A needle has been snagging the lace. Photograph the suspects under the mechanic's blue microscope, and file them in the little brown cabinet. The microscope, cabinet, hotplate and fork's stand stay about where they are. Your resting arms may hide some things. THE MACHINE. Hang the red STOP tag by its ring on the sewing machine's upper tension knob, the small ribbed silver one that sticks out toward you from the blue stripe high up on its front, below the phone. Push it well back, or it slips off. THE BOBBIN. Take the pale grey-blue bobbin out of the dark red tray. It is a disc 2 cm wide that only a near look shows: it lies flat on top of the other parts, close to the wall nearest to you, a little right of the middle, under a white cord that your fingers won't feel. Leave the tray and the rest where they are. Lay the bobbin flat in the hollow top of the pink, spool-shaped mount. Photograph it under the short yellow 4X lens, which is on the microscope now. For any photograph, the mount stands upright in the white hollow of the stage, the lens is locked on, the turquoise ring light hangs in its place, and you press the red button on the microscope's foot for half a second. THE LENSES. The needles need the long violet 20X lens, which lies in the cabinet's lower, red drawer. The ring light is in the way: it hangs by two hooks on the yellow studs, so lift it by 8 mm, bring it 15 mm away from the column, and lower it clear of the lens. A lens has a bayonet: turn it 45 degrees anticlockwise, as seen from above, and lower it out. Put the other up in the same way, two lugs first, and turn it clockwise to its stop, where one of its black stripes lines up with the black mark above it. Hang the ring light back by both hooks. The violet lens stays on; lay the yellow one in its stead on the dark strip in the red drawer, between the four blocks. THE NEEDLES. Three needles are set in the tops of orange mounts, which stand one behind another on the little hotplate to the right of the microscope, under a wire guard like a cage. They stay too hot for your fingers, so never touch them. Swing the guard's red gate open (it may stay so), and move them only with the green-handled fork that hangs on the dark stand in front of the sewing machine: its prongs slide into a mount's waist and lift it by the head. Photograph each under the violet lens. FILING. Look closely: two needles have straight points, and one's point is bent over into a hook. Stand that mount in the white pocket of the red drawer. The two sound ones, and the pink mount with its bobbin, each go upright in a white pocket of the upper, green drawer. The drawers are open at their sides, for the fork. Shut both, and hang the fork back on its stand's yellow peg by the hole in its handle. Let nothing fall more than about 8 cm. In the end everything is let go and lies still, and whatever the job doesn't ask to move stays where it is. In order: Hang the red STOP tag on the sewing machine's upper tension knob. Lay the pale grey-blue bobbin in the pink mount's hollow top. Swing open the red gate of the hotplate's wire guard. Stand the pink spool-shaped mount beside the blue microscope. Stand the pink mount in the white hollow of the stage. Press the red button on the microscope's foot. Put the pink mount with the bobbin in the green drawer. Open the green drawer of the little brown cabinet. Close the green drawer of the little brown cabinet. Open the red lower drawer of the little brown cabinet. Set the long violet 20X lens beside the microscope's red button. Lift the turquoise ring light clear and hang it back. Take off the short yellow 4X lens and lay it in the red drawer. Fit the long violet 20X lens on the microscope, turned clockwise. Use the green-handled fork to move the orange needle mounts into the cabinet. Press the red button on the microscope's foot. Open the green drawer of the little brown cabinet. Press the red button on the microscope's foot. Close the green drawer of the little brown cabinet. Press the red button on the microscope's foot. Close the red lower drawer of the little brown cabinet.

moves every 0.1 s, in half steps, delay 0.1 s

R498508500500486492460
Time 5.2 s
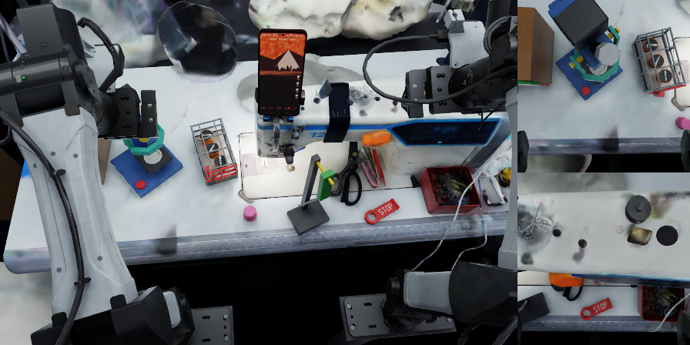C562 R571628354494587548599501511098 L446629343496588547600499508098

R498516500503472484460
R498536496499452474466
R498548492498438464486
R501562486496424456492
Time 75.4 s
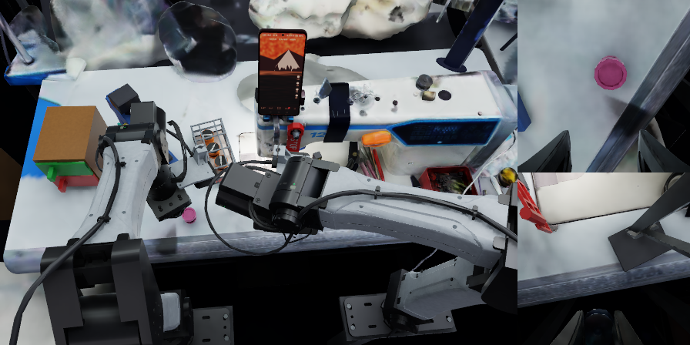C562 R513668322503592539600500492020 L456682328512598513558504419042

L463454514574490425494
R472506505500486502500 L448456538579492430494
R443514509500472506500 L439460553581494436494
R405520517502454508500 L439482561567498445494
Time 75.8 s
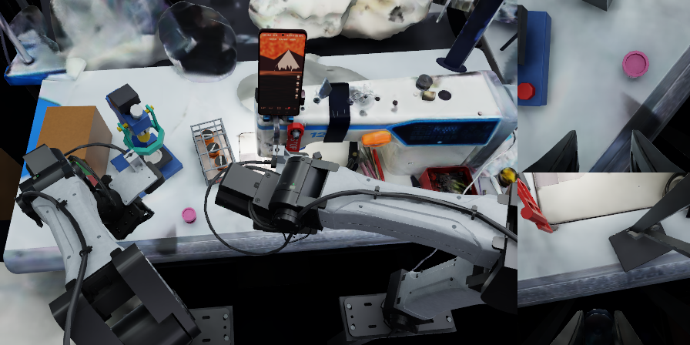C562 R512669322502592539600500495020 L445678327536584540572502431034

R379520524504440510500 L435488569558498459494
R350522533506424510500 L453490562545502472494
R332524538507412512500 L472494549533502480494
R326528538506408510500 L490490532525502487494
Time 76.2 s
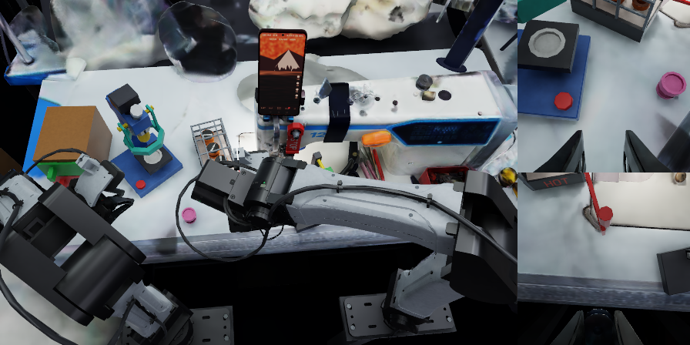C562 R496674325491592538598500522020 L435681334552565555575496433026

R330530536506406510500 L497486520520500493494
R354532535506422508500 L499484514518500497494
R376536530508436506500 L497486512516500499494
R411546522506454506500 L498488510514500499494
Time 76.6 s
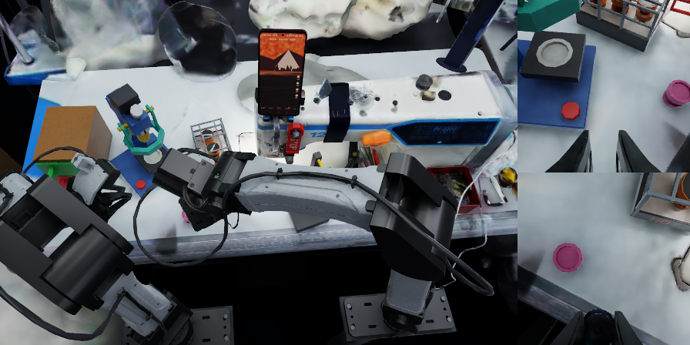C562 R473682331477592531581501559020 L434681336555561557574497433018

R431556517504466506500 L498488510512498499494
R457544512502480506500 L498490508510498498495
R469528511502488508500 L500494504506498498495
R480510509502494508500 L500498502504500500495
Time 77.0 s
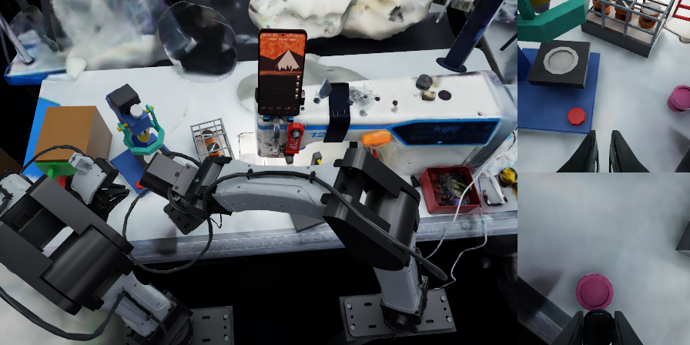C562 R465691332473592528571500571020 L434679337555558560574500433009

R486504509502496506500 L502500500500500500495
R494508506
R496508506 L502502498
R496508506 L502502498
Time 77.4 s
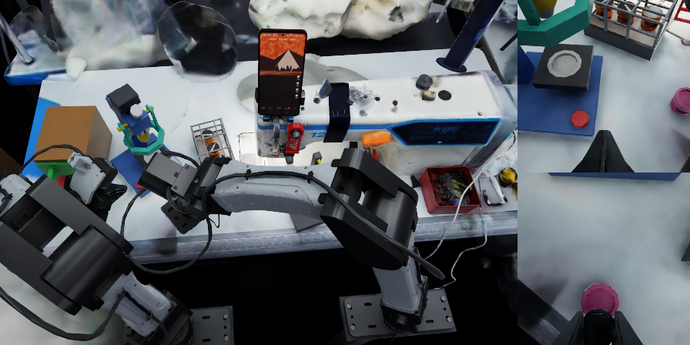C562 R463691333470591528570500572020 L434679337555557561574501433000

R496510504 L502502498
R498510504 L502502498
R500508502 L502502498
R502506500 L502502498
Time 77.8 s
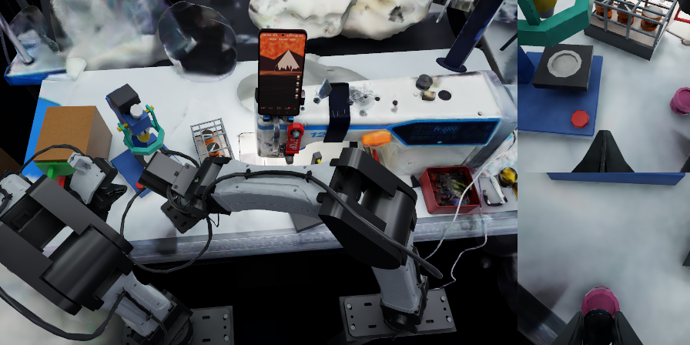C562 R463691333469591528569501572020 L434679337555557561574501433000

L502502498
hold
hold
hold
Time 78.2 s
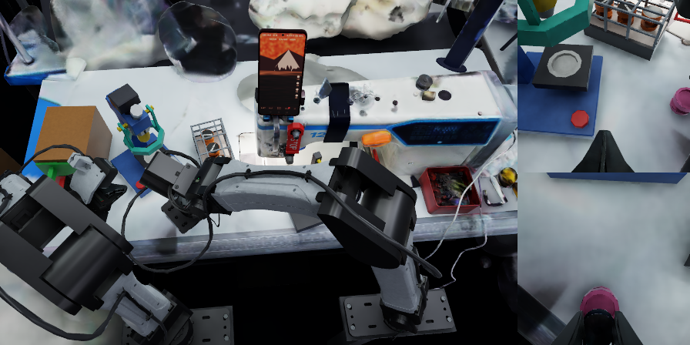C562 R463692333469591528569501572020 L434679337555557561574501433000

R496508502500500502500
R492514506500500504500
R494524504
R498528504500500500500
R498520502
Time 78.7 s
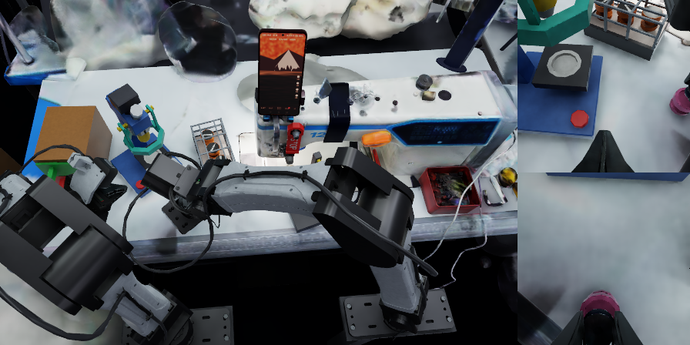C562 R462695333469591527569502572020 L434679337555557561574500433000

R496508502
R496498502
R498496502
R498496502
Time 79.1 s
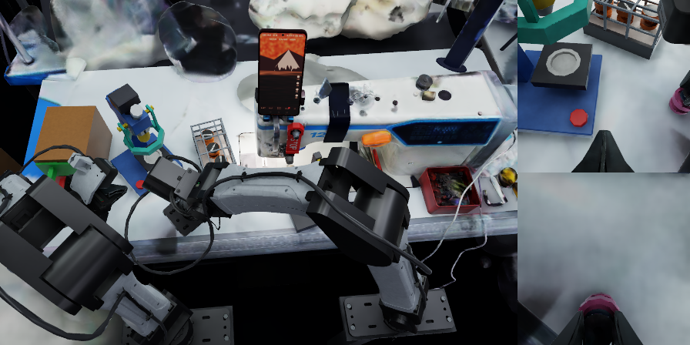C562 R462697334469591527569502572020 L434679337555558561574500433000

hold
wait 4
R500498500500500500514
R500496502500500500507
R500498502
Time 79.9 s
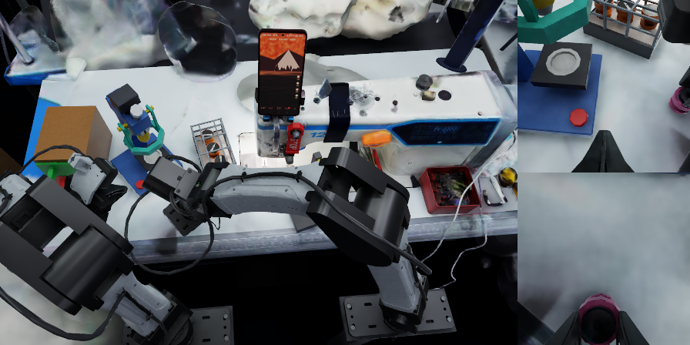C562 R462697334469591527569502572027 L434679337555558561574500433000

hold
hold
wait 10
R486462505508500508500 L501512512
R471428511515500517500 L501526526502498500500
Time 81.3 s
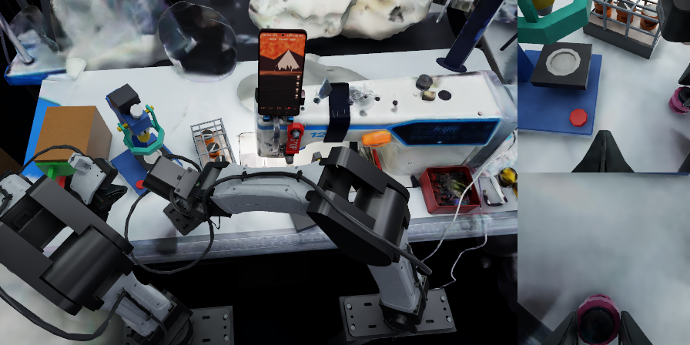C562 R462696334469591527569502572027 L434679337555558561574500433000

R457404516534500542528 L496538546504498502500
R451386522551500565528 L489548564506498504500
R463396512558500575515 L489554568506498502500
R470410507560500575500 L495556564504500500500
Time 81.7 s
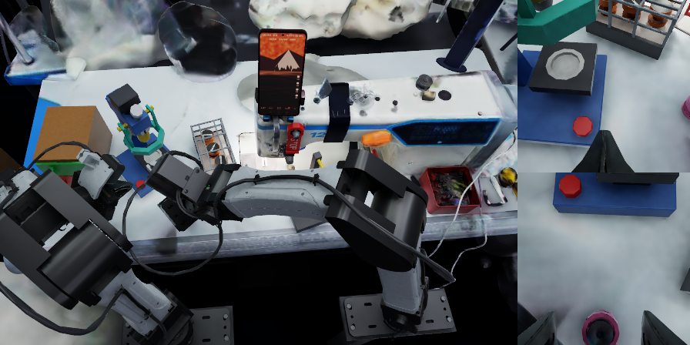C562 R460688336456581539569503573054 L435684342554558560574501433000

R476434503559500571500 L498548548502500498500
R482444501555502567500 L496538536
R486434499553500569500 L493524524
R486422499553500571500 L495516516
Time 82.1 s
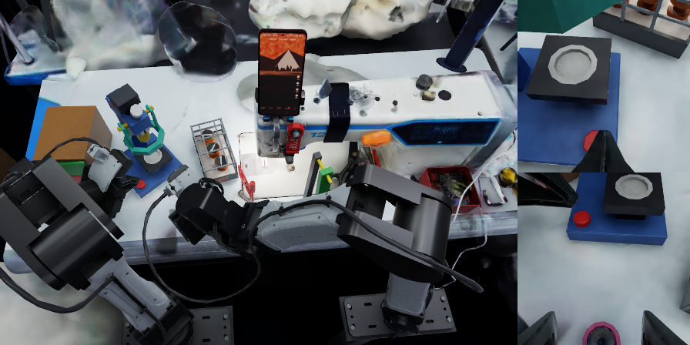C562 R461688334438557554566502575054 L435690348555559560574500432000

R494440498547498560500 L497512512
R504468494542498548500 L500512510
R512496491531498531500 L500512508
R515512489521500519500 L502512508
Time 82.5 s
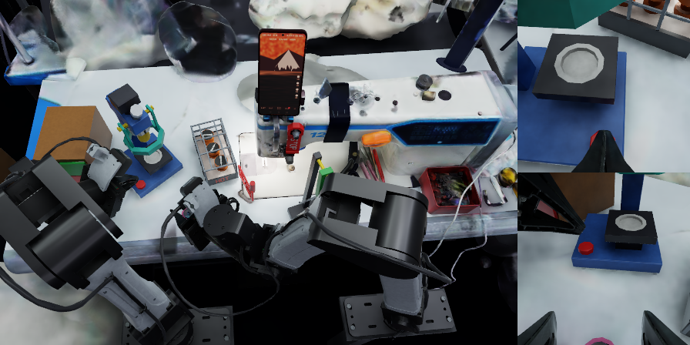C562 R462688334428533561565500576054 L435691349554559561574501433000

R508496490513500517500 L502510506
R502482492509500514500 L502504504
R500474492507500514500
R502480492506500510500
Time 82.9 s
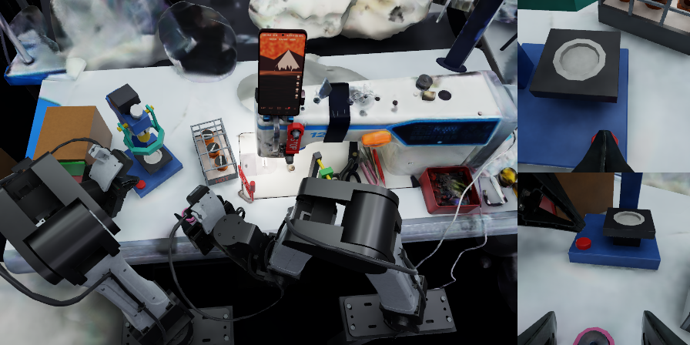C562 R463691334426526562564498577054 L435692349554558560574501433000

R504488490504500508500
R504492490502500506500
R504496492
R504498494
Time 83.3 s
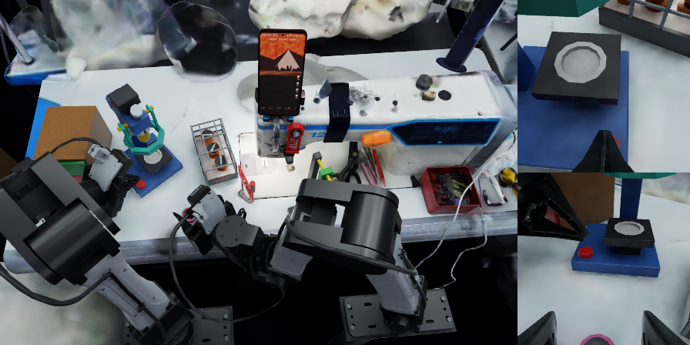C562 R463689333425522563564499577054 L435692350555558561574501433000

hold
hold
hold
hold
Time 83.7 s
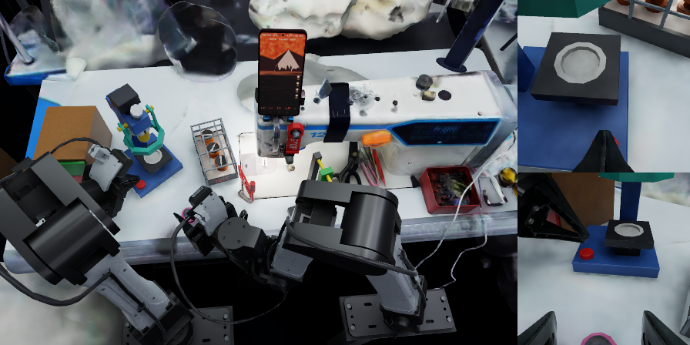C562 R464689333425522563564500576054 L435692350555557561574501433000

R496502502500500504500
R490500504502500508500
R490512504502500506500
R492518502502500506500
R492520502
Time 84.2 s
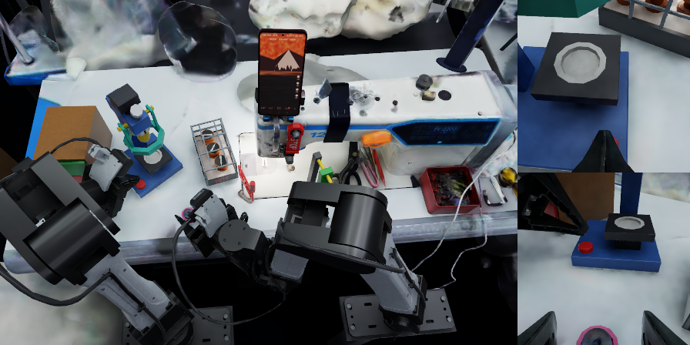C562 R464692333425522563564499576054 L435692350555557561574501433000

R492522502502500506500
R492524502500500504500
R494522502500500502500
R492508502
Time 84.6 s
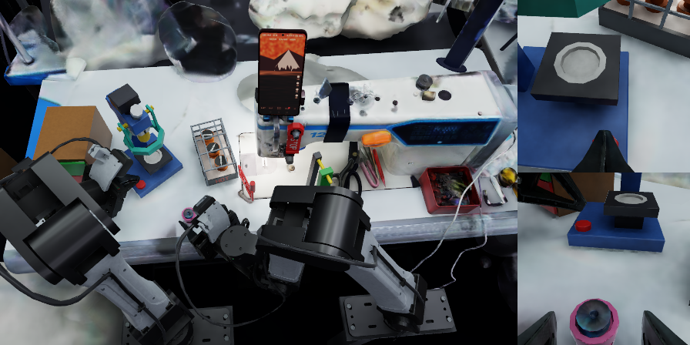C562 R465699332426524563564499576054 L435692350555557561574501433000

R490498504
R490488504
R490488504
R490490502
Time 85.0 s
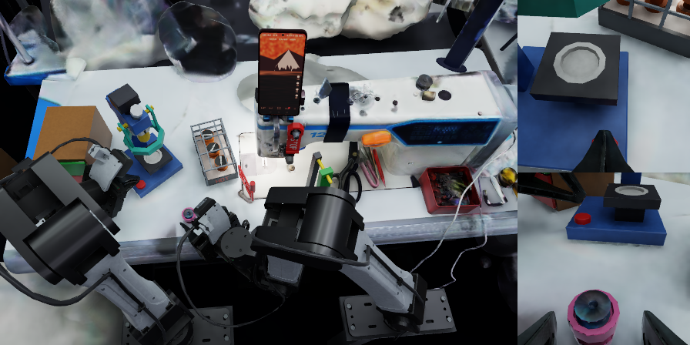C562 R465701332426524563564499576054 L435692350555557561574501433000

R492492504
R492494502500500502495
R496496502500500502495
R498500500500500500492
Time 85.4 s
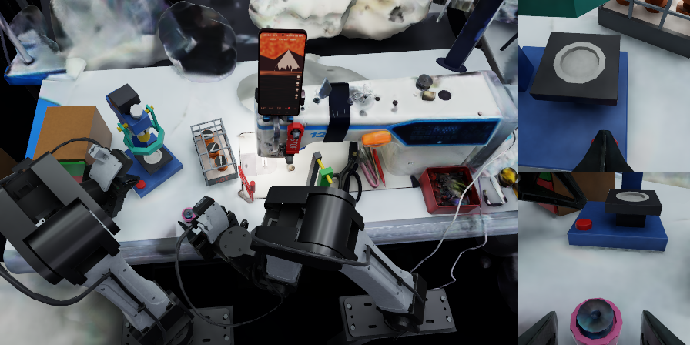C562 R464699332425522563564499576050 L435692350555557561574501433000

R500500500500500500492
R500500500500500500492
R500500500500500500492
R500500500500500500494
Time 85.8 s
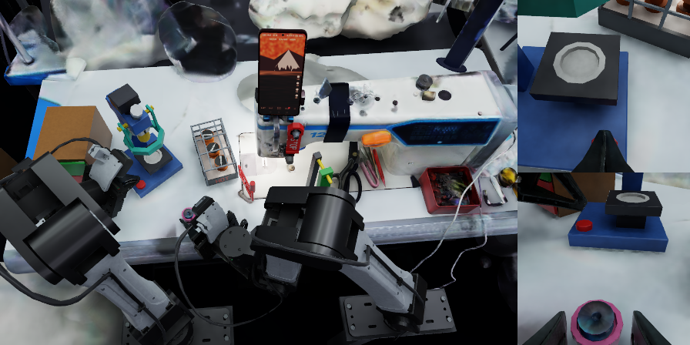C562 R464699332425522563564499576040 L435692350555557561574501433000

hold
hold
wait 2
R500500500500500500495
R500500500500500500495
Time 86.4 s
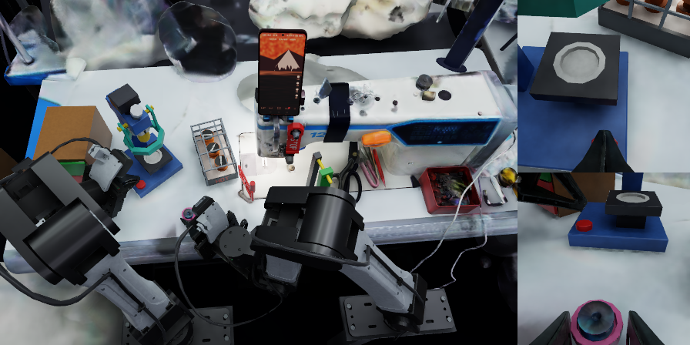C562 R464699332425522563564499576035 L435692350555557561574501433000

R500500500500500500495
hold
hold
hold
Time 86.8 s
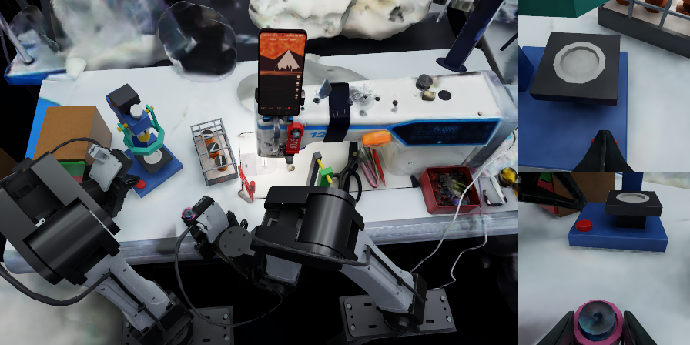C562 R464699332425522563564499576031 L435692350555557561574501433000

hold
R500500500500500500495
R500500500500500500495
R500500500500500500495
R500500500500500500506
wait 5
R506498498496500494500
R512494499495500488500
R514466507495506486500
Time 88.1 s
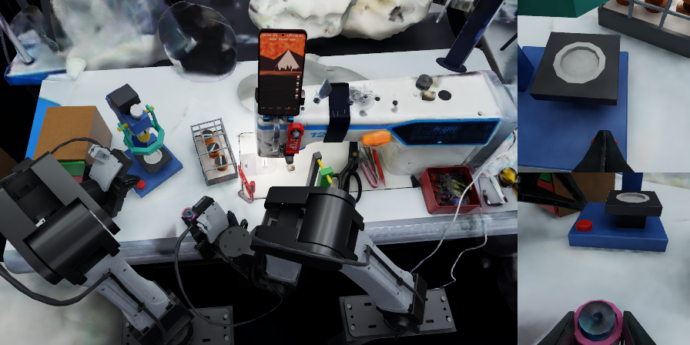C562 R464699332426523563564499576030 L435692350555557561574501433000

R515438517495510488500
R504432544496522490500
R493448568498534490500
R472468583500538494500
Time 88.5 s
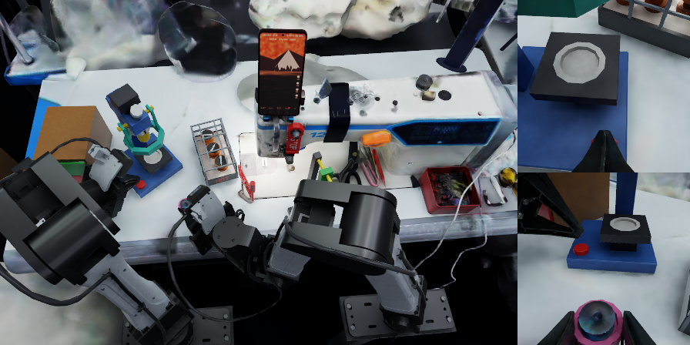C562 R462689335429524566568499573030 L435692350555557561574501433000

R466476590500540498500
R462488586502532500500
R458504580502522496500
R464512572504514496500
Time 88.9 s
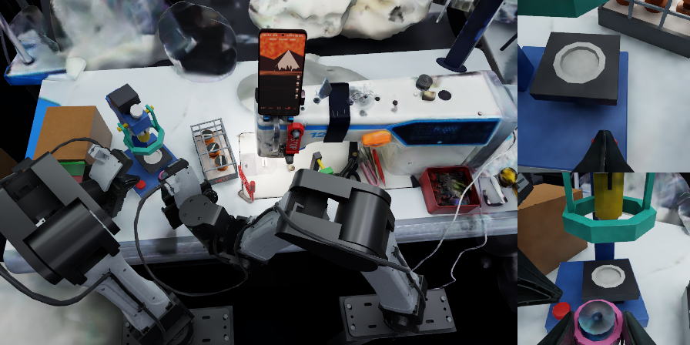C562 R452682348440519578579501561030 L435692350555557561574501433000

R469510569506510498500
R477508553506506498500
R480506539504504498500
R489502523
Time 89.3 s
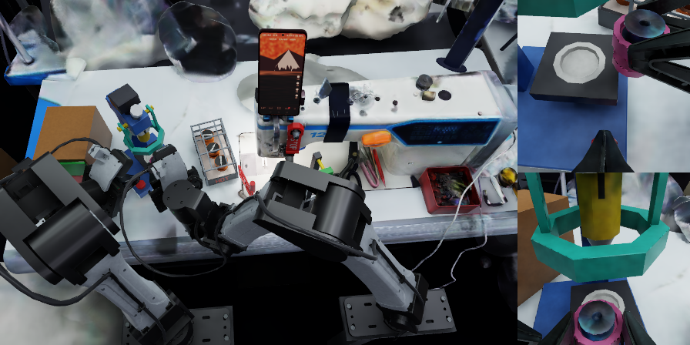C562 R446684356443517581582501557030 L435692350555557561574501433000

R495498516
R501502512
R503502512
R503502512
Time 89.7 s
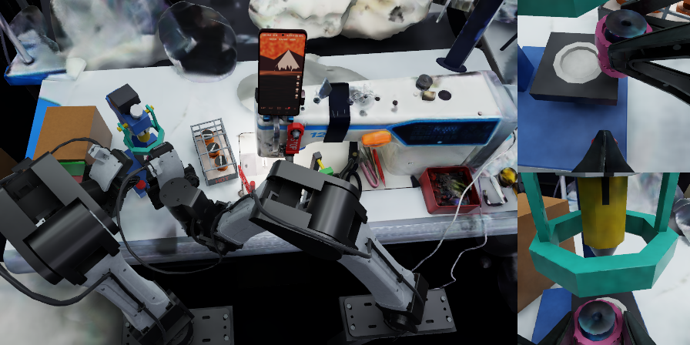C562 R445683357443516581582501557030 L435692350555557561574501433000

R503502512
R502504510
R500504504
R498504500
R498504498
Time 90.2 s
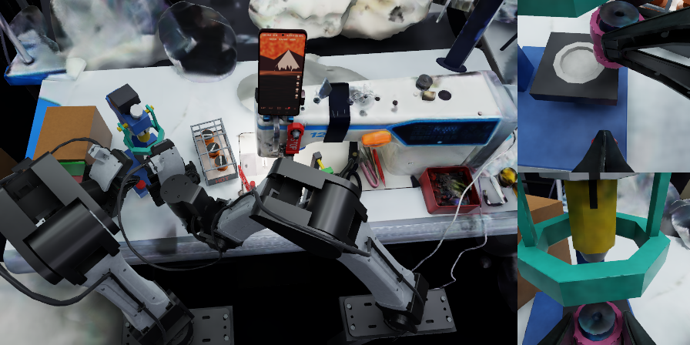C562 R446683358444517581583500557030 L435692350555557561574501433000

hold
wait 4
R496500504
R492502510
R494502510
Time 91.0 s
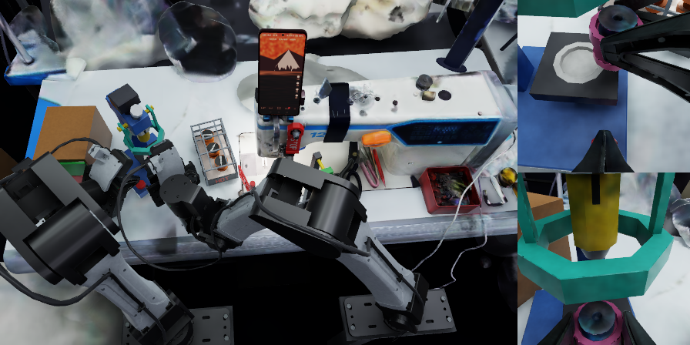C562 R445684359444517581582500557030 L435692350555557561574501433000

R498502508
R502502504
R502502504
R498502508498500498500
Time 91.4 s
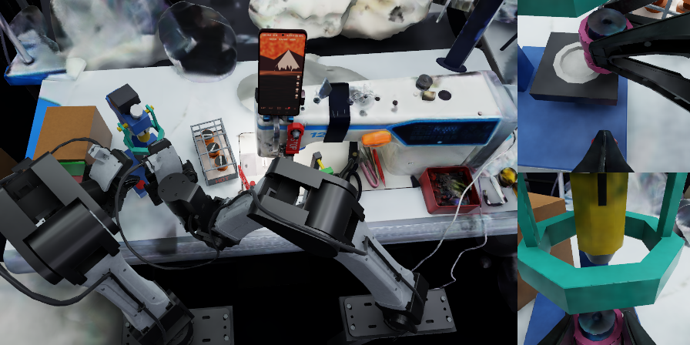C562 R444684359444517581582500557030 L435692350555557561574501433000

R493504514
R495504512
R498504508
R502506502
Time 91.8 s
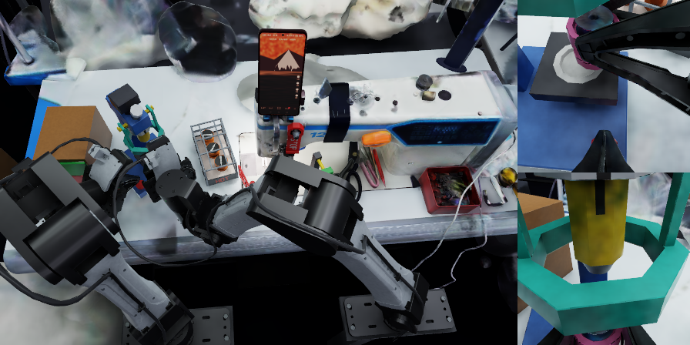C562 R444684361444517581582500557030 L435692350555557561574501433000

R502504500
R498504506496500498500
R493506512
R493504512
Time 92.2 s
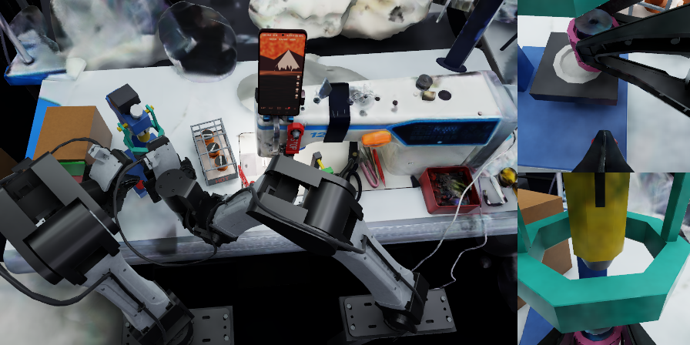C562 R443684361444519581582499557030 L435692350555557561574501433000

R498504508
R500506502
R500504500
R496504506
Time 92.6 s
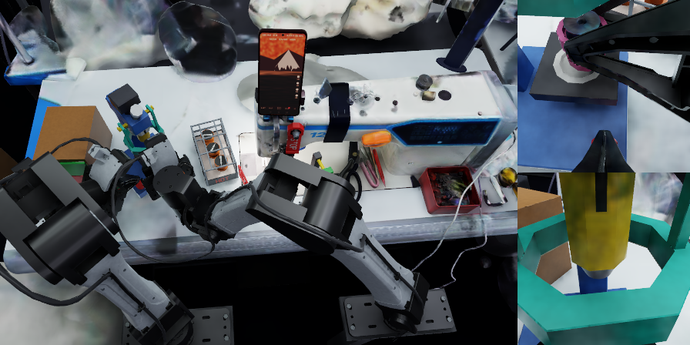C562 R443685362444520580582499557030 L435692350555557561574501433000

R491504512496500500500
R493502512
R498502508
hold
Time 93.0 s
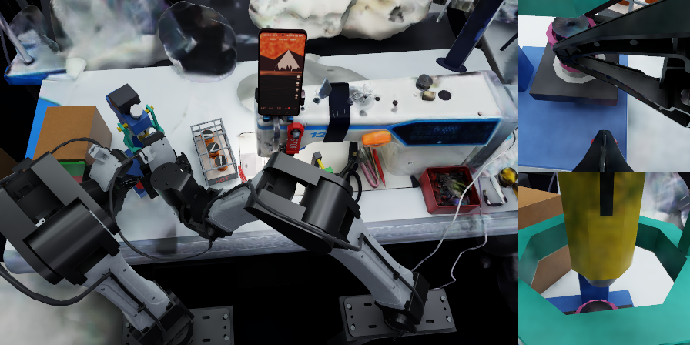C562 R441685364444521580582499558030 L435692350555557561574501433000

hold
hold
hold
hold
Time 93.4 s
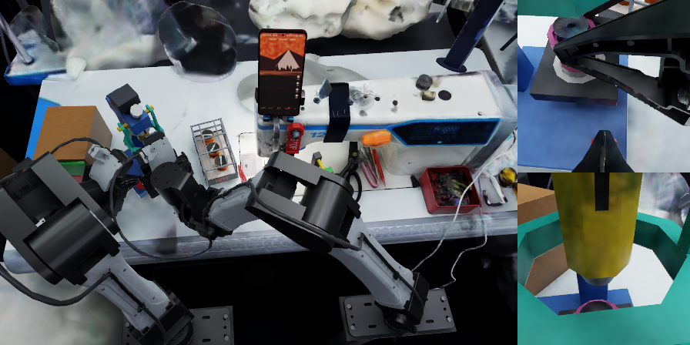C562 R442685364444521580582499558030 L435692350555557561574501433000

hold
R500504500
R500510500
R500510500
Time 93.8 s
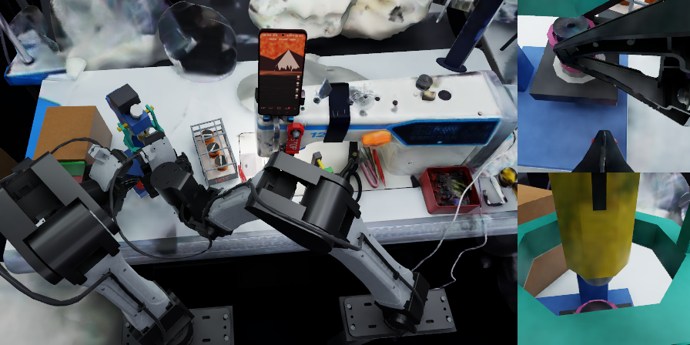C562 R442686364444522580582499558030 L435692350555557561574501433000

R500506500
hold
hold
hold
hold
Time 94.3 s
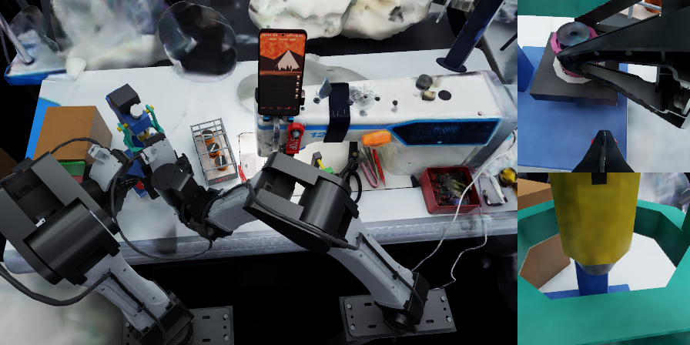C562 R442687364444522580582499558030 L435692350555557561574501433000

R500498500502500500514
hold
R502500500502500500496
R502500500502500500492
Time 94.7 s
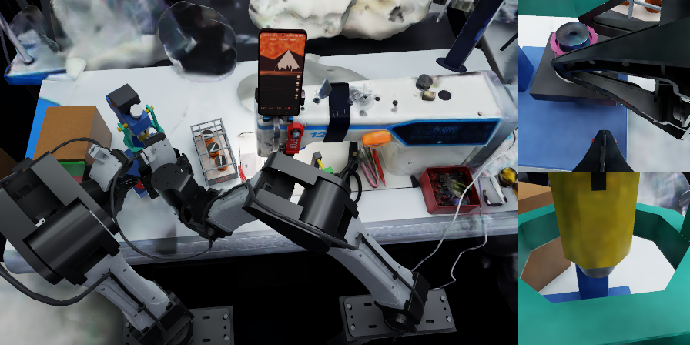C562 R441687364444521580582500558040 L435692350555557561574501433000

R502502500500500498495
R502506500
R502506500
R502506500
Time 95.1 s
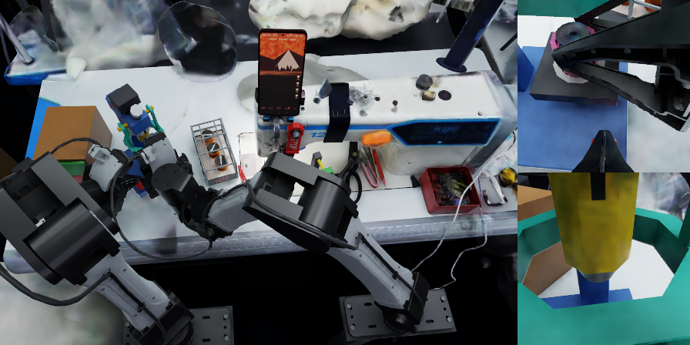C562 R441686364444520580582500558034 L435692350555557561574501433000

R502506500500500496512
R502506500500500498512
R502506500500500498507
R502504500
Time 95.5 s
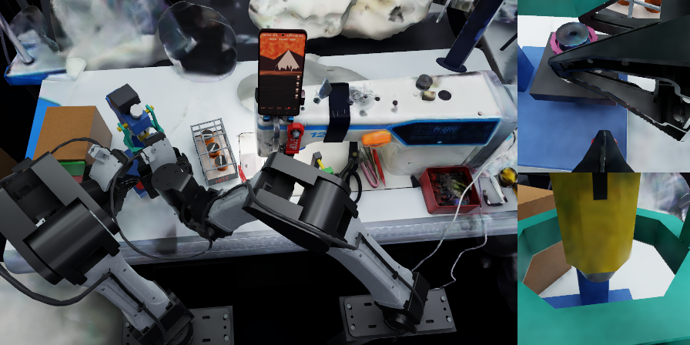C562 R441686364444520580582500558045 L435692350555557561574501433000

R502504500
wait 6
L496508504
L494516506502500502500
L494524506
L494528506
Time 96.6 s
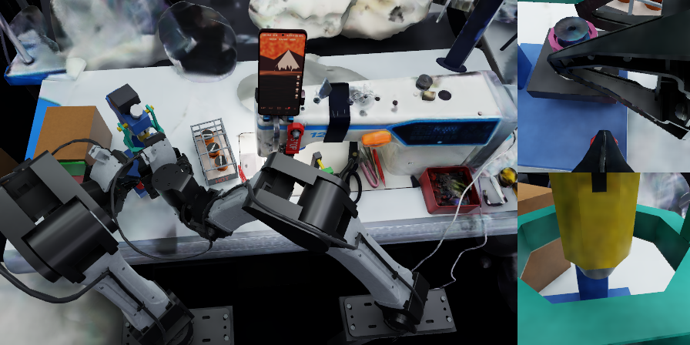C562 R441687364444520580582499558045 L435694350555557561574500433000

L498528502502500500500
L502528500500500500500
L500518500
L500510500
